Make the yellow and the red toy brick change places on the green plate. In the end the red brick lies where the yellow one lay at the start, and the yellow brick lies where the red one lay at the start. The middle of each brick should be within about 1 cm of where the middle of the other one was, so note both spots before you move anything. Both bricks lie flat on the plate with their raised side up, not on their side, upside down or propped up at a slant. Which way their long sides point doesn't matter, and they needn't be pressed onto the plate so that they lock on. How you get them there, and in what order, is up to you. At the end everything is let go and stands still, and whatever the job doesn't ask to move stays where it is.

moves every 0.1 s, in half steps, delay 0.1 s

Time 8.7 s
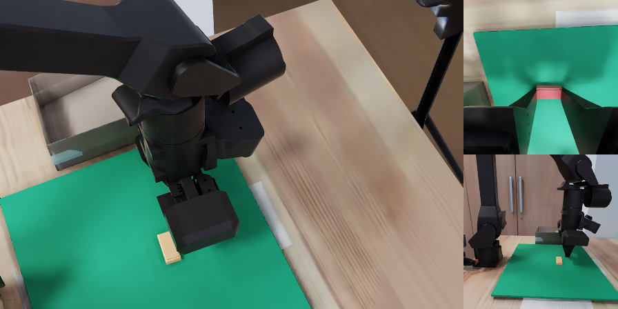C559 R491672333496600499536501407027

R506476487
R504486491
R503494497
hold
hold
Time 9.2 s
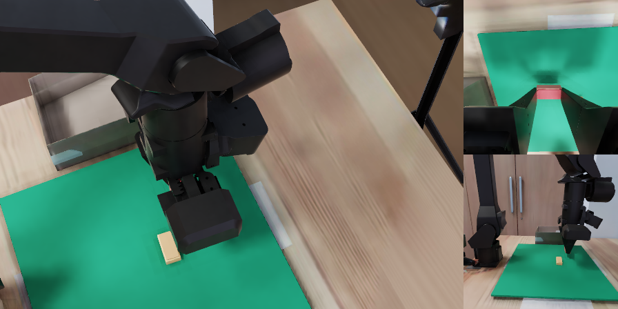C559 R492668332495600499536501407027

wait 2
R502496490
R506490483
R510490478
R511496476
R511498476
R509498476
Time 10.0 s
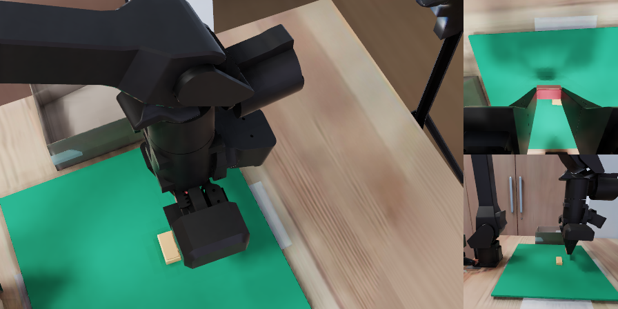C559 R494667327495600499535501407027

R510500474
R510500474
R509500476
R509500476
R509500476
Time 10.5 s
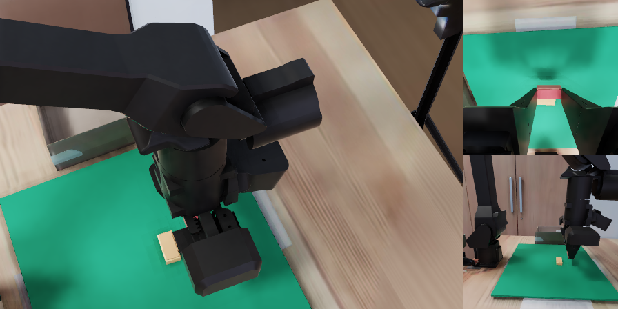C559 R496666320495600500536501407027

R511500476
R511500476
R510500474
R510502474
R511504476
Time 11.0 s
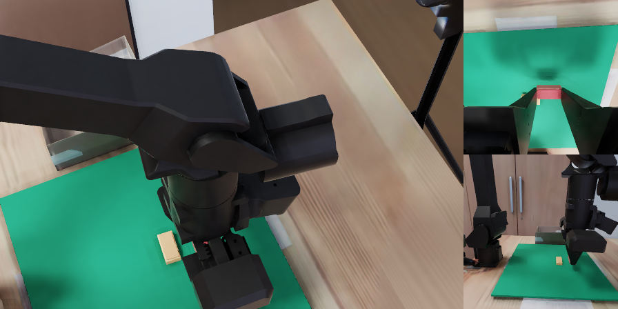C559 R499667314495600500535502406027

R509510480
R508514482
R504510486
R503512493
R502516496
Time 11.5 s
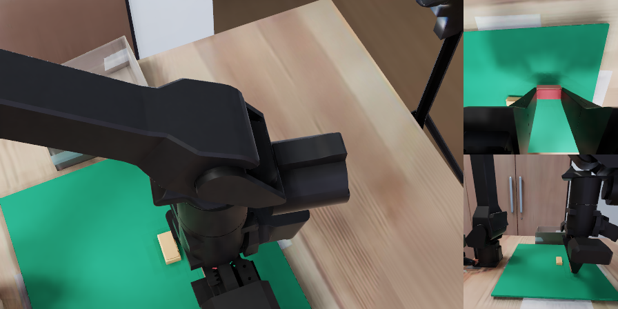C559 R500669310495600500535502406027

R502518496
R502514496
R501512498
R500506500500500500520
R497504501499500502520
